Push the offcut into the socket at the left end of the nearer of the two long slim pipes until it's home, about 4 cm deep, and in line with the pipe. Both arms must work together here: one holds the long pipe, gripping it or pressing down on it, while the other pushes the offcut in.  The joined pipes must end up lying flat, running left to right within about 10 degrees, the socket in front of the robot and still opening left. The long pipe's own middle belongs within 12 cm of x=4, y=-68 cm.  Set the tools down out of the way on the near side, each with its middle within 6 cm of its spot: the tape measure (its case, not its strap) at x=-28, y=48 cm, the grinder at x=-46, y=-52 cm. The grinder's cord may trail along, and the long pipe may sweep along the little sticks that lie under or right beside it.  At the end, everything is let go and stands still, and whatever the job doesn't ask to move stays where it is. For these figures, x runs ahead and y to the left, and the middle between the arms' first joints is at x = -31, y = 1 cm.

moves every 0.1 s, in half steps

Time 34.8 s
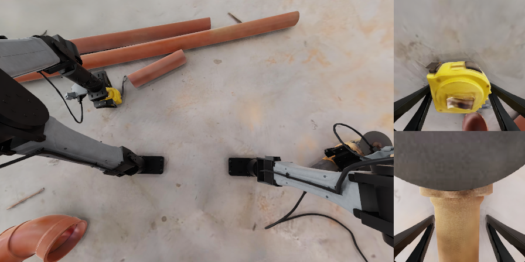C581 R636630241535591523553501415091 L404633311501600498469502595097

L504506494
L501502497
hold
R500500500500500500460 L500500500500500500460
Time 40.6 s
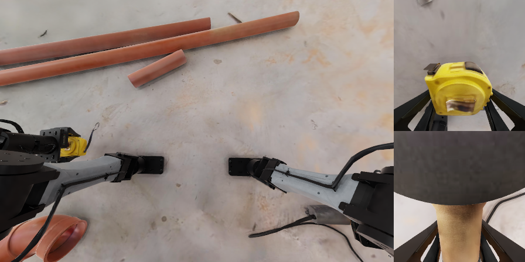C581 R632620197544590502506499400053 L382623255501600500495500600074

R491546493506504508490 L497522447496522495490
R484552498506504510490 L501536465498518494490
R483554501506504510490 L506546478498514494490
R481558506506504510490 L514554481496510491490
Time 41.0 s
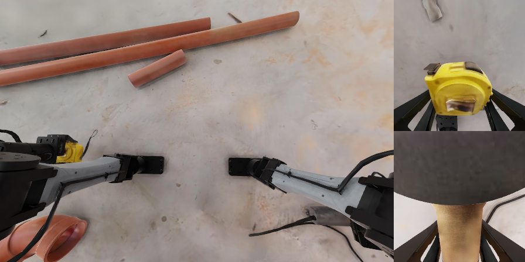C581 R634622194546589500505497400053 L379625250498600501502499600074

R474562511508502514490 L524556484495506489490
R469562515509502516490 L520548485495504489490
R469560515509502516490 L521544487495502489490
R471558514508502514490 L521544487496502491490
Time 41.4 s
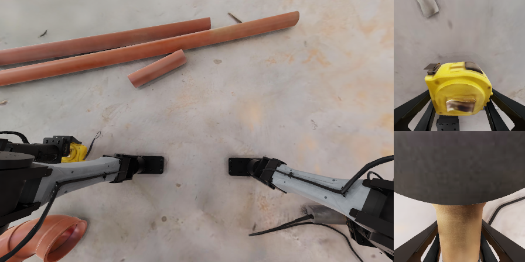C581 R634625194545589501505498400053 L379628250499600501504500600074

R473556513507502512490 L521544487496500491490
R473558513507502512490 L523544488497500488490
R471558514508502514490 L521540489497500488490
R471556514508502514490 L523534488496500491490
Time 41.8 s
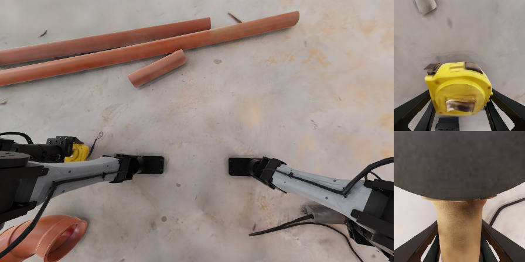C581 R635626194546589500505498400053 L379631250499600500504500600074

R469554513509502516490 L523530488496500491490
R469552513509502516490 L521528489496500491490
R469552513509502516490 L520526490496500491490
R469550515509502516490 L520526490496500491490
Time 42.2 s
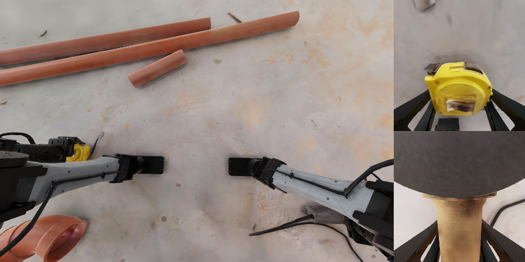C581 R635627194546589501506498400053 L380632249500600500504500600074

R468546516508502514490 L518522490497500493490
R467538514508504514490 L512514493
R475526508505504511490 L505506496
R486514504503504507490 L503504497
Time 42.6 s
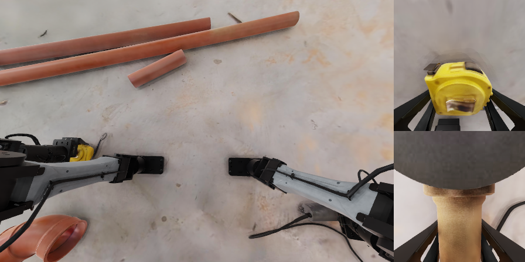C581 R633630196543590503506500400053 L381634249502600500504500600074

R486514504503504507490 L503504497
R486514504503504507490 L503504497
R486514504502504506490 L503504497
R486514504502504506490 L503504497
R486514504502504506490 L503504497
R486514504502504506490 L503504497
R486514504502504506490 L503504497
R488512503502504506490 L503504497
R488512503502504506490 L503504497
R488512503502504506490 L503504497
R488512503502504506536 L503504497499500498524
R490512502502504506536 L503504497499500498524
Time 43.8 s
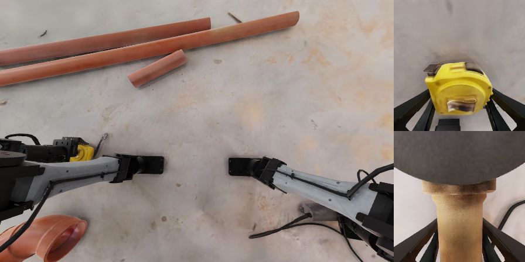C581 R631631196542591503504502400073 L381634249502600500504500600087

R494508500500502504527 L503504497499500498520
R510494494495494498500 L504502498
R512492493493492499500
R513492495495492498500
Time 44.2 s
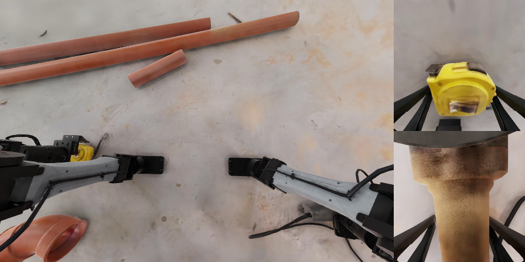C581 R629633197540592504501504400087 L381634248502600499504501600097

R513492495494492496500
R500448494494494496500 L501452502
R486406493497496497500 L501402502
R484368492494496492500 L479380522501514513500
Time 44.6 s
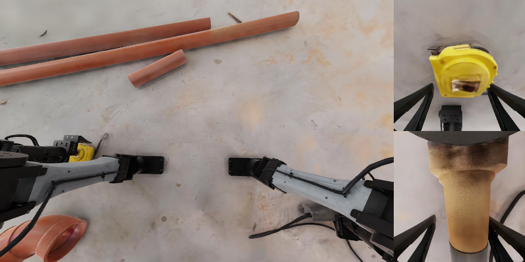C581 R626626198535593506503505400087 L386628247510599498505502600097

R489348485489498485500 L451380544505530528500
R503376512495496487500 L463420552503540523500
R518406538501496491500 L475450554502542516500
R523434549504496494500 L480466545502538514500
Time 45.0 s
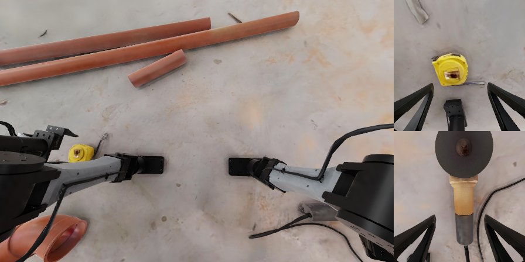C581 R625608199538592505505503400087 L381618254501600498522501598097

R532456567507498497500 L481470543502536514500
R539468573507500497500 L480472545502536514500
R543476577510502498500 L479472548502538514500
R540480576511506500500 L477474549502538516496
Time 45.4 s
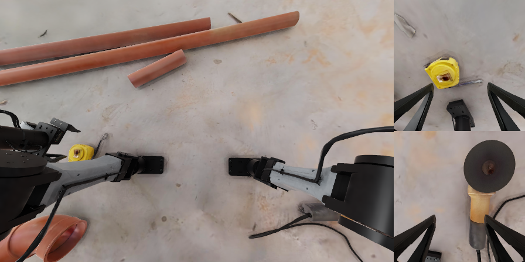C581 R632604211538592510510506401087 L381617259499600498539502592096

R540486576512506502500 L475476549502538516500
R539492577510506504500 L475478549502538516500
R535494579511506506500 L476478551502538516500
R531492580511508506500 L476478551502540514500
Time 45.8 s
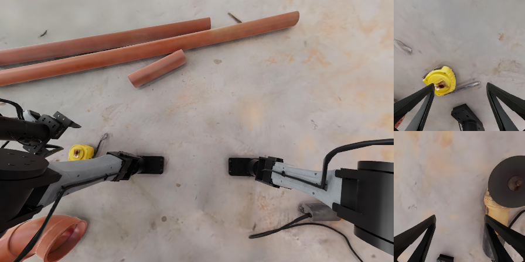C581 R637604223536592514512511401087 L380617265494600499554504584094

R529492581510508504500 L478478552504538514500
R524492583510508504500 L477478553504538514500
R518492586511506506500 L477478555504540514500
R516492584510506504500 L477478555504540514500
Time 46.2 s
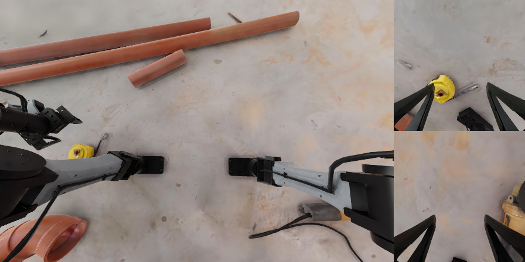C581 R642603239533592520513516402087 L379616271490600501570506571094

R510492587509506505500 L479478554504540514495
R504494587509506507500 L479478554504540514495
R504494587507508506500 L480478556504540514500
R499494585508508508500 L480478556504540514500
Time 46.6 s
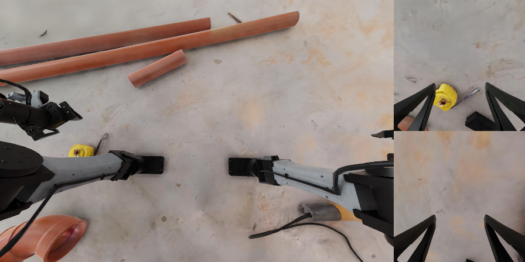C581 R642603254530592524514520403087 L377616277487599503582509556089

R497494586508508508500 L481476558504540514500
R497494586507508506500 L481476558504540514500
R495496587507506506500 L481476558504540514500
R490496586507506506500 L483478557504540514500
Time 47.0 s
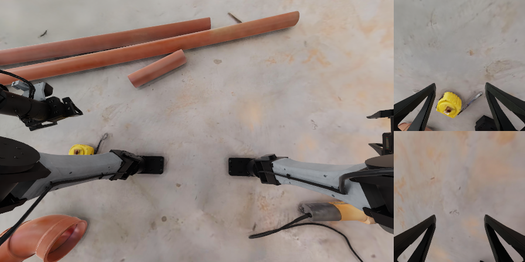C581 R641603268526593527515524404087 L376616284485599506591512540089

R491494584507506506500 L483478557504540514500
R485494584507506506500 L483476559505540513500
R481494584507506506500 L483476559505540513500
R476496584505506507500 L484476561505540513500
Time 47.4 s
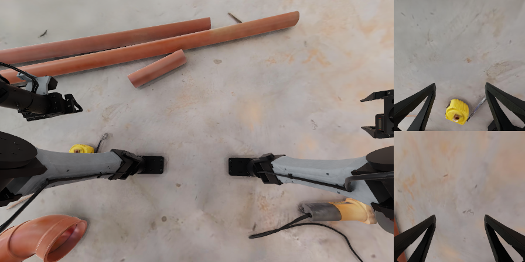C581 R638603280523593530515527405087 L375616289482598508596515525089

R471496581505506507500 L487476562505540511495
R466496579505508507500 L487476562505542511495
R461496577505508507500 L487476562505542513500
R458496576503508507500 L487476564507542512500
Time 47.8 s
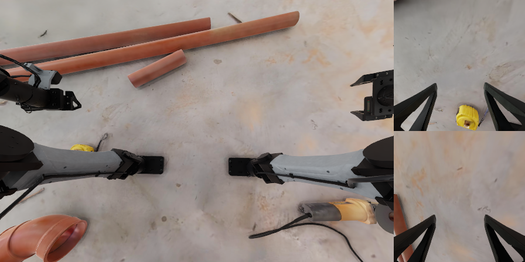C581 R632603294519593532516529406087 L373616295481597511598519506085

R457496574503506507500 L490476565506542510500
R454498571503506507500 L490476565506542510500
R453498569503506507500 L491476567508542510500
R452498572503506507500 L493476568508542510500
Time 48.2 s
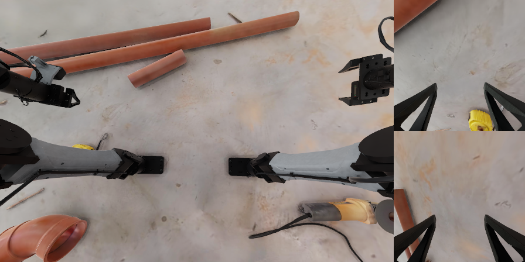C581 R623603308515593534516531406087 L371615301479597514596523485085

R452498572503506507500 L494476570508542510500
R449498569503508507500 L497476571509544507500
R448498567503508507500 L497476571509544507500
R447498565502508506500 L497476571509544507500
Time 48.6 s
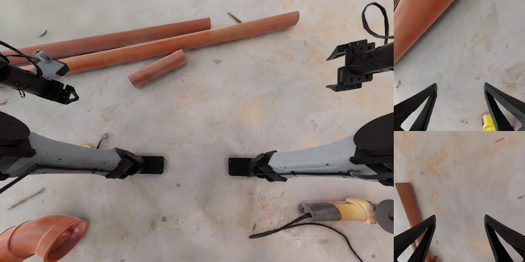C581 R616603318511593535515533407087 L370615307479596517592525470085

R442500563500506506500 L499476570509544507494
R438500558500506506500 L499476572509544507494
R436500555500506506500 L499476570509544507500
R432500550500506506500 L501478571509544507500
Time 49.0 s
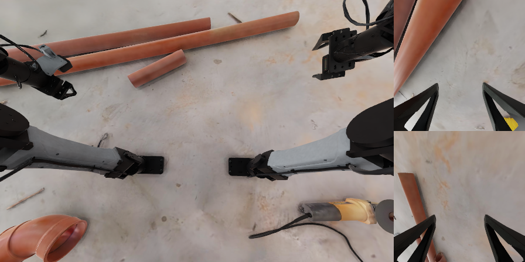C581 R605604328508593536516534407087 L368615313480596521584528453079

R428500545500506506500 L501478571509544507500
R426500541500506506500 L503478570511544506500
R426500540500506506494 L503476570511544506500
R425500538500508506494 L503476570509544507500
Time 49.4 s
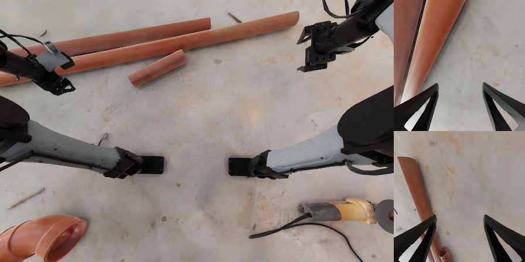C581 R591604336504593536516535408083 L367615320481595525571531436079

R422500537500508506500 L504476572509544507500
R422500537500506506500 L507478569509546505500
R422500537500506506500 L508478566508546503500
R424500536500506506500 L510480565508544503500
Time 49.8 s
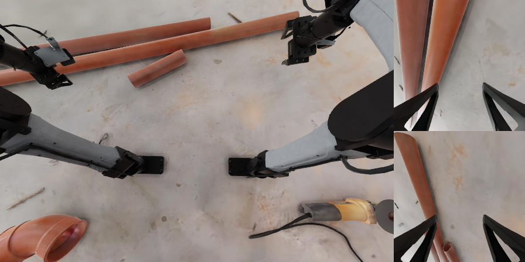C581 R577604342500593536515536408082 L365614327483594528556533424079

R422502537500506506494 L511480567509544505495
R422502537500506504494 L512480566508546503495
R427502533500506504500 L513480562508544503500
R451500523499508503500 L513480553508534503500
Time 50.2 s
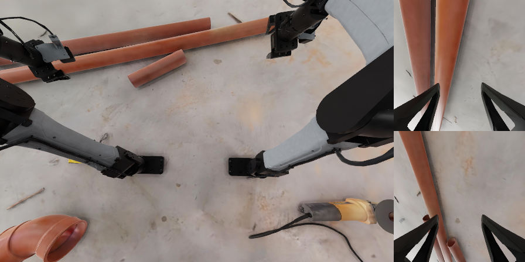C581 R566605347497593537515537408077 L364614333486594531542534416075

R459500517499508503500 L514480548507530501500
R466500516499508503500 L515480546507526501500
R461500516 L513482547509526501500
R465502515 L515482541508522499500
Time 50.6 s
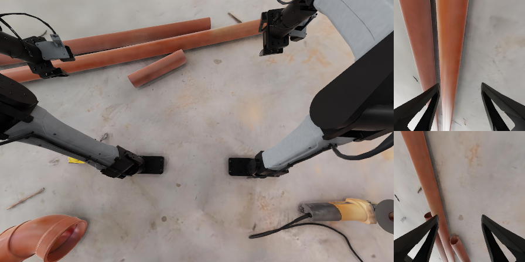C581 R559605350496593536513537408077 L364614337487594532531534411075

R472500512 L516482539508520499500
R478500509500504500500 L517482536508518499500
R482500510 L517482536507516497500
R480500510 L517484536507516497500
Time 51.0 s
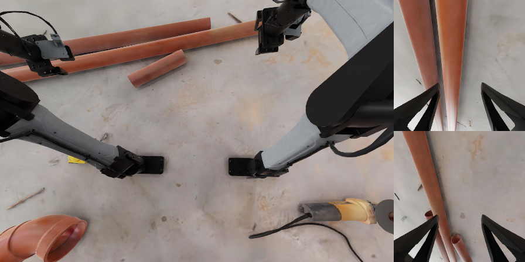C581 R555605352495593537512537408077 L363613338489594533525534410075

R480502510 L517484536507514497500
R480502508500502500500 L518484534507514497500
R485500506 L518482532509512496500
R491500504 L519482529509510496500
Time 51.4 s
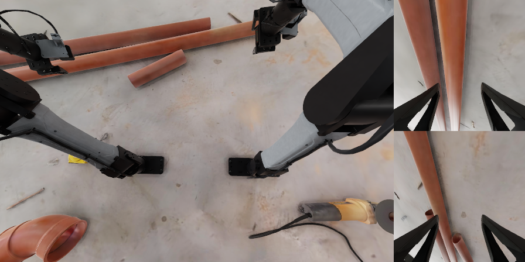C581 R553605353495593537512537408077 L363613339489594533522534409075

R493500503 L518484527509508496500
R494500502 L518484527507508497500
R494500502 L518484527507506497500
R494500502 L516486522507506497500
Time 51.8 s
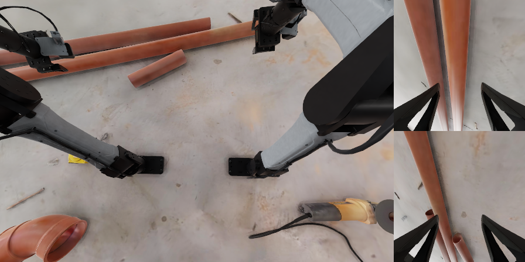C581 R553605353495593537512537408077 L365612342491593535520536409074

R494500502 L510492513505504496500
L504496505
hold
hold
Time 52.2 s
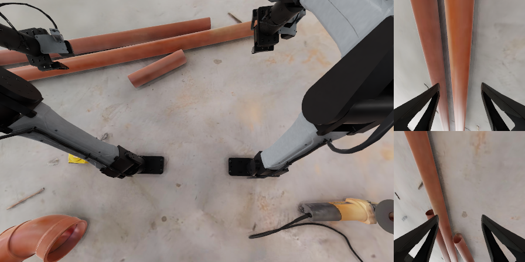C581 R552605353495593537512537408077 L366611343493593537519538409074

hold
hold
L495530509
L491558519
L492570523
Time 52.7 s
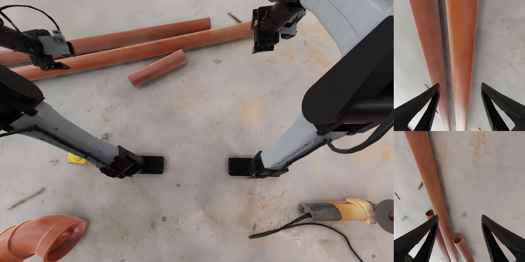C581 R552605353495593537511537408077 L364615346492592538519539410074

L501572517
L504562514
L505556511
L505552507
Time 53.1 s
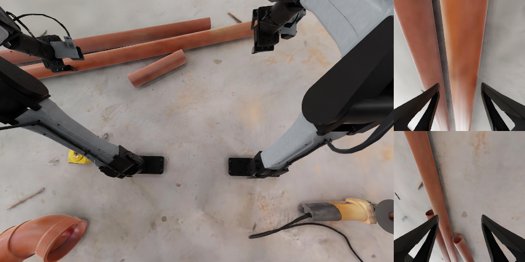C581 R552605353495593537511537408077 L363623349492592538518539410074

L506540500
L506534500
L504532500
L504536500
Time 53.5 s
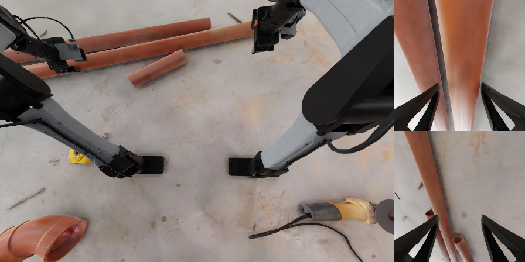C581 R552605353495593537511537408077 L363626350492592538517539410074

L504536500
L504530498
L504526500
L503526501
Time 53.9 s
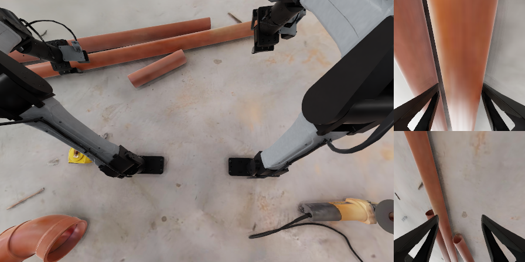C581 R552605353495593537511537408077 L363629351493592538517539409074

L504524498
L503520497
L503514497
L503512497
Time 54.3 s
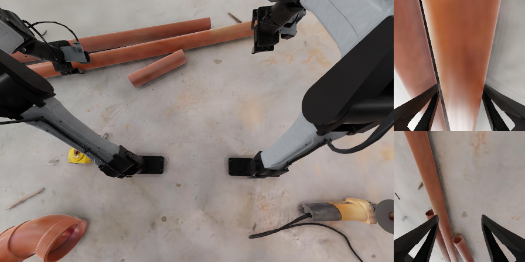C581 R552605353495593537511537408077 L363631351493592538517538409074

L503512497
L503512497
L504514494
L503514492
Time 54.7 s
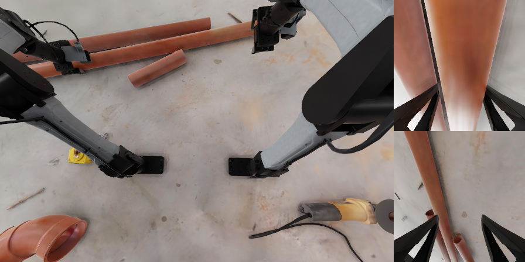C581 R552605353495593537511537408077 L364631352493592538519538410074

L501510491
L498506494
L498504496
L498504496
L498504496
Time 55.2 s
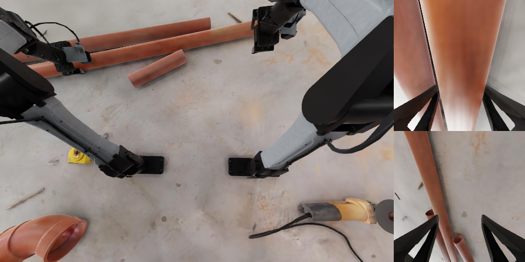C581 R552605353495593537511537408077 L364632351493593537519538410074

L498504496498500501460
L498504496498500501460
L499500498499502503460
L499500498499502503460
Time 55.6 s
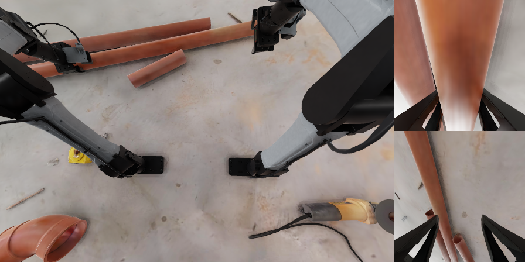C581 R552605353495593537511537408077 L364632351493593537520537409052

L499500498499502503460
L499500498501502502460
hold
hold
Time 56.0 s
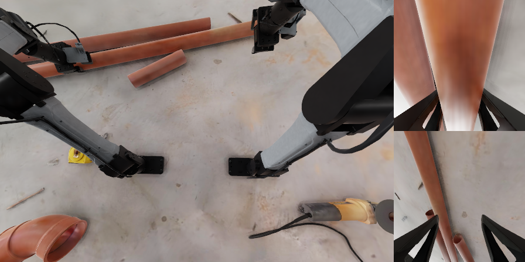C581 R552605353495593537511537408077 L364632351493593537519538409052

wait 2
L499476498
L499452498
L498426501
L495400504
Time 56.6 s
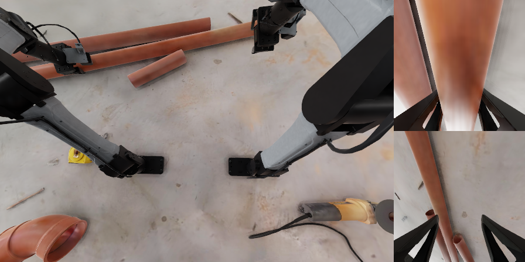C581 R552605353495593537511537408077 L365632347494595530521531407052

L489402520511502506490
L483406537521504509490
L481406547525506509490
L482404544525506509490
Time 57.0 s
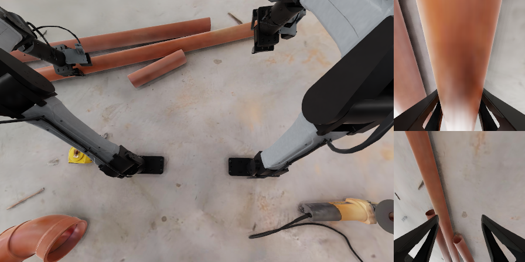C581 R552605353495593537511537408077 L366632345496597525522526406052

L484404544526504511490
L484404544526504511490
L485410541525504509490
L489416535523504508490
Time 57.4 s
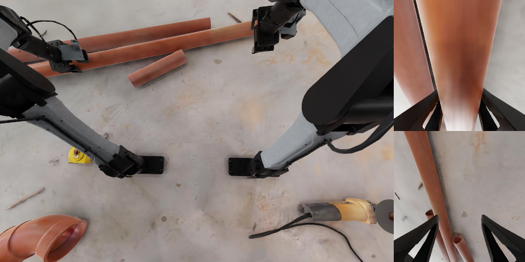C581 R552605353495593537511537408077 L364628348494595530520530407052

L495432524518502506490
L501450513512502504490
L502460510512500502490
L501472508508500499490
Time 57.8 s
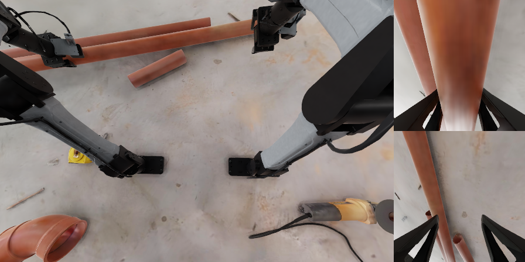C581 R552605353495593537511537408077 L363621350492593535518536408052

L502488506
hold
L501506497
L501506497
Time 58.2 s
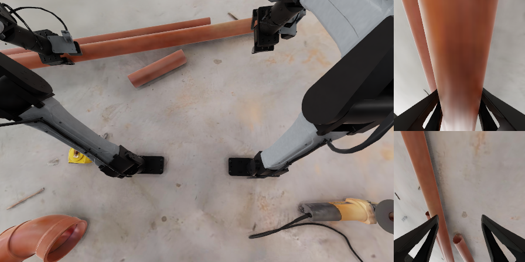C581 R552605353495593537511537408077 L364620351492593537517538409052

L500506496
L524506501
L549506508
L576508512498500494490
L594508513498500494490
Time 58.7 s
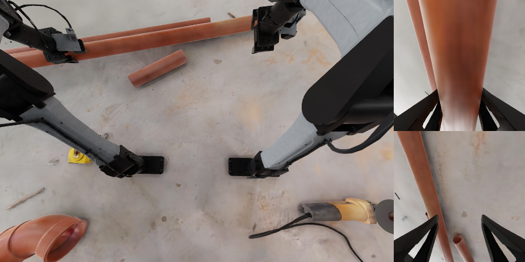C581 R552605353495593537511537408077 L370619353493592538518538409052

L600510512497502493490
L571514503496502495490
L568516502496500495490
L571518503496500495490
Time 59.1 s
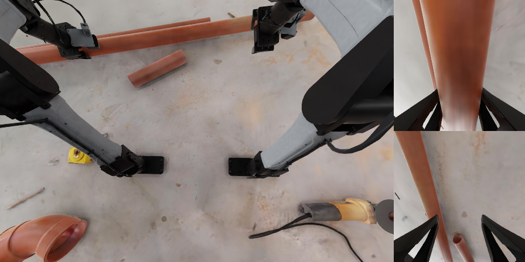C581 R552605353495593537511537408077 L383618357496592538516539409052

L581516501495498493490
L563514500496496495490
L568514502498496494490
L571514503498498494490
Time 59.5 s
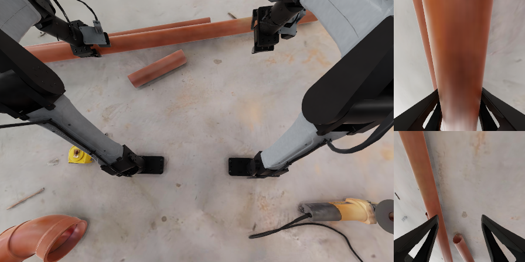C581 R552605353495593537511537408077 L394618359499592539516538409052

L581516501498498494490
L565516499496498495490
L567516500
L570516501497498497490
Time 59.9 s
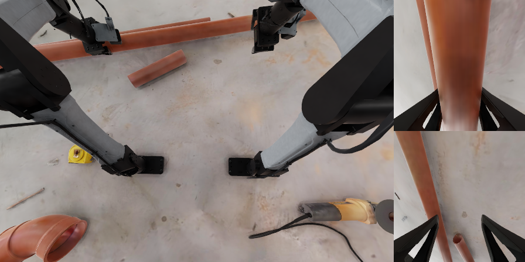C581 R552605353495593537511537408077 L404618361501592539517538409052

L580516504497498497490
L563516500
L564516502497500497490
L568516502
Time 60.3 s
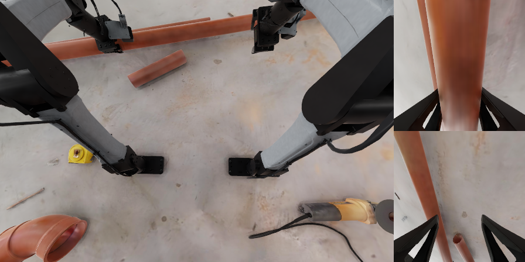C581 R552605353495593537511537408077 L417618364504592539517538409052

L576516505497500497490
L559516501
L562516504498498496490
L566516507
